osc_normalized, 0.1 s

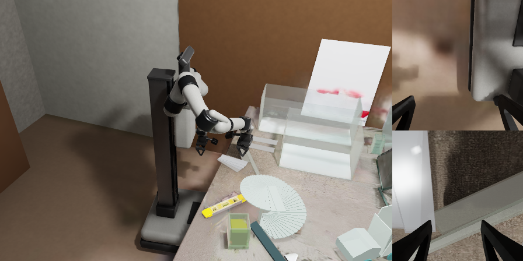R 376 -76 46, -1 0 -100, 17 98 0, 54. L 74 304 -278, 1 0 -100, 0 -100 0, 89. Base. Camera 431 -1647 1249, -17 81 -56, 98 20 0

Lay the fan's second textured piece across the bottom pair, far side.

[-0.006, -0.003, 0.009, 0.009, -0.011, 0.006, -0.24, 0.000, 0.000, 0.000, 0.000, 0.000, 0.000, -0.99, 0.000, 0.000, -0.001]
